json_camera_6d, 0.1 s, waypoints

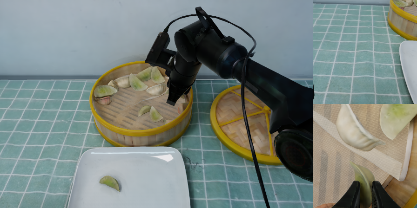R 53 -38 665, -8 35 93, 40 -84 35, 11. L -253 172 369, 2 -38 92, 100 -1 -2, 99. Camera 516, -2 -70 -72
{"right": {"position": [0.053, -0.038, 0.665], "rotation": [-0.911, -0.404, 0.079, 0.404, -0.844, 0.352], "gripper": 0.011}, "left": {"position": [-0.253, 0.172, 0.369], "rotation": [-0.020, -0.924, -0.383, 1.000, -0.011, -0.025], "gripper": 0.099}}

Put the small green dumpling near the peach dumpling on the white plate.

{"right": {"position": [0.040, -0.091, 0.599], "rotation": [-0.896, -0.442, -0.044, 0.417, -0.871, 0.259], "gripper": 0.007}, "left": {"position": [-0.253, 0.172, 0.369], "rotation": [-0.020, -0.924, -0.383, 1.000, -0.012, -0.025], "gripper": 0.099}}
